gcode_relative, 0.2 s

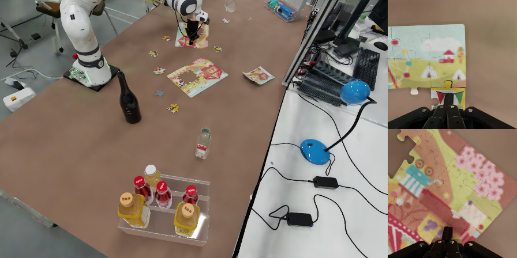R 301 55 16, -3 1 -100, 89 -46 -3, 0. L 204 288 15, 1 -1 -100, -38 92 -1, 0. Camera 851 -1140 873, -20 53 -82, 90 44 6

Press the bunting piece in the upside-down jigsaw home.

T2 G91 G1 X0.5 Y1.3 Z-0.2 A0.0 B0.0 C0.0 S0.2
